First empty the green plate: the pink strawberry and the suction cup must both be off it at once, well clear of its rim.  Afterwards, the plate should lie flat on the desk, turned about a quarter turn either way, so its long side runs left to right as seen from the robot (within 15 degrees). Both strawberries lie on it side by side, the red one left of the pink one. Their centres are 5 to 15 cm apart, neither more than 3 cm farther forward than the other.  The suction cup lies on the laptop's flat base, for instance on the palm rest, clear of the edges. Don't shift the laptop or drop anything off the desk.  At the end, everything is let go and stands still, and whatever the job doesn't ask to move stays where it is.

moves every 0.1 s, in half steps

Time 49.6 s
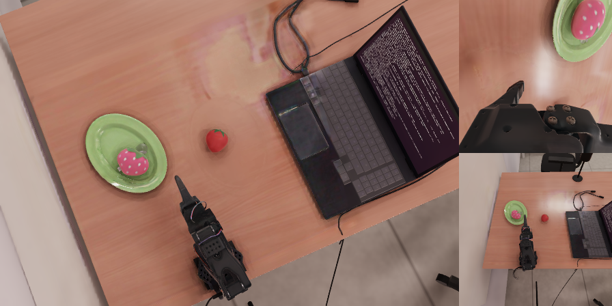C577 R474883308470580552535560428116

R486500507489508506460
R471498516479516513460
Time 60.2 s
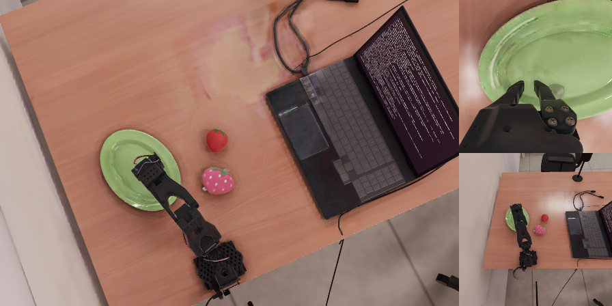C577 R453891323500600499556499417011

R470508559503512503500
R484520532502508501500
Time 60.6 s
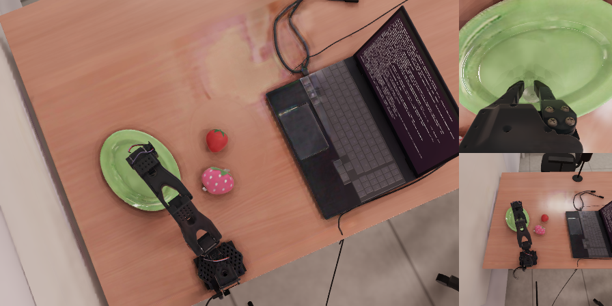C577 R450894329500600500553500415011

R502504501
hold
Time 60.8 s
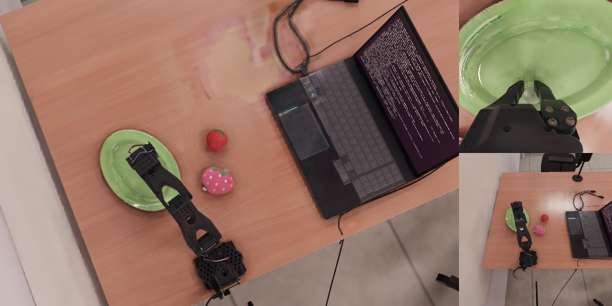C577 R450895329500600499553499415011

hold
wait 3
R502504501
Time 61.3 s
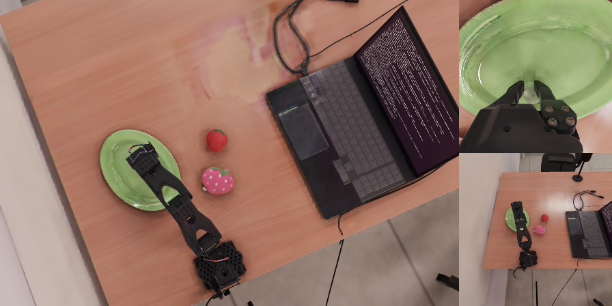C577 R450895329500600499553499415011

R502508501
R502510501
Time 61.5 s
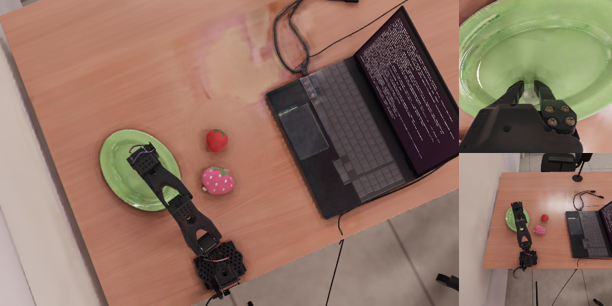C577 R450896329500600500553500415011

R500510500
R500512500
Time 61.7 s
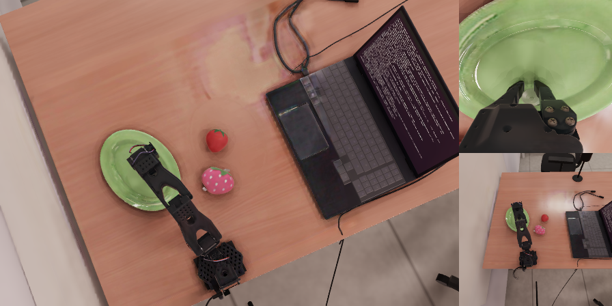C577 R450896329499600500553501415011

R501514498
R500500500500500500500
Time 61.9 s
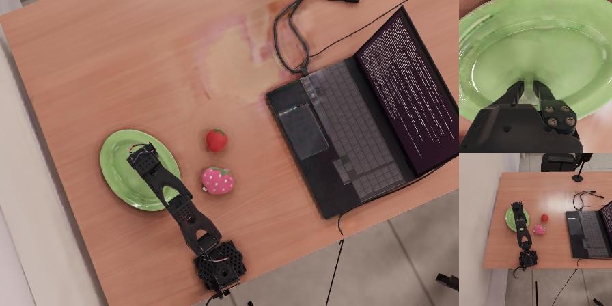C577 R449896330498600502553503415010

R500500500500500500500
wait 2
R512500503496500498500
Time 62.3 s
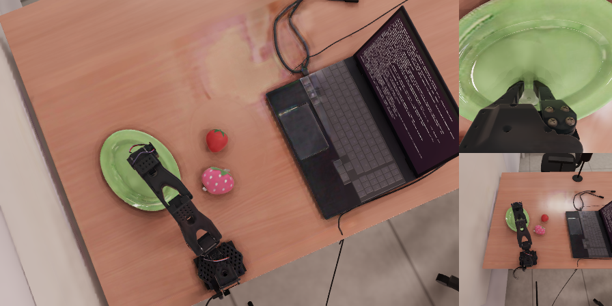C577 R449896330498600502552503415010

R525498507495500496500
R529500513
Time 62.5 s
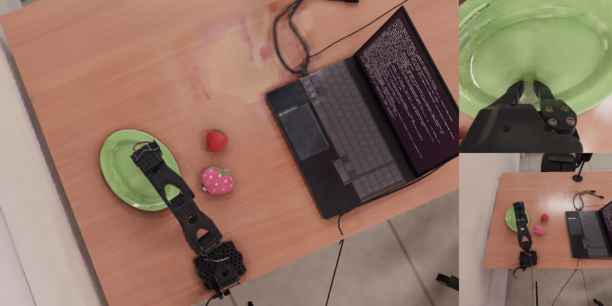C577 R452896331498600501551502414010

R523500512
R517500507
